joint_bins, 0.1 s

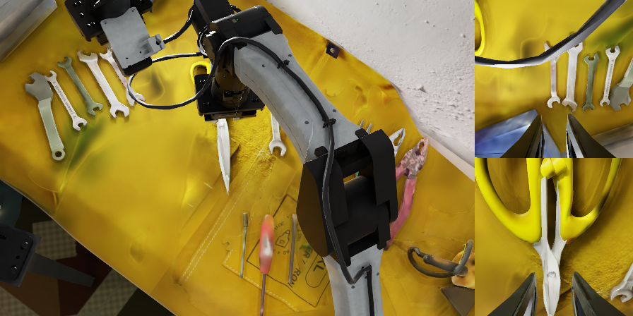R joints 44 137 116 -73 -1 18, 322 1 36, -5 -4 -100, 44 -90 1, 35. L joints -17 112 98 -78 5 112, 342 190 128, -6 -6 -100, -77 63 1, 23. Camera 2 -3 845, 30 -5 -95, 30 -94 14

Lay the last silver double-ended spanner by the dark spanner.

125 117 121 130 128 128 92 123 128 129 132 127 126 63
